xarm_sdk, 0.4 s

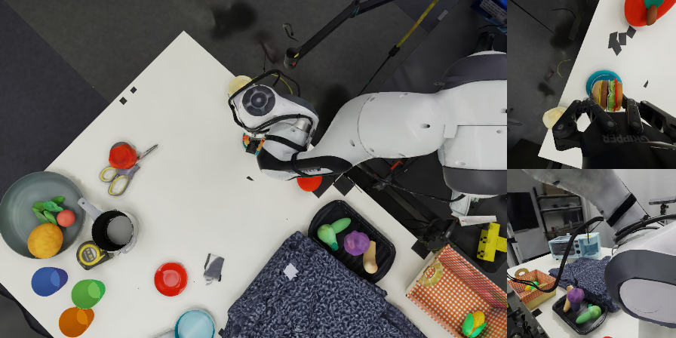R 350 -471 49, 0 0 -100, 90 43 0, 60. Camera 551 -309 1215, -10 -9 -99, -67 74 0
arm.set_servo_cartesian([349.6, -470.7, 48.7, -179.8, -0.1, 115.2])
arm.set_gripper_position(577)

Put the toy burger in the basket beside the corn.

arm.set_servo_cartesian([347.5, -465.8, 47.7, -180.0, -0.1, 115.2])
arm.set_gripper_position(200)
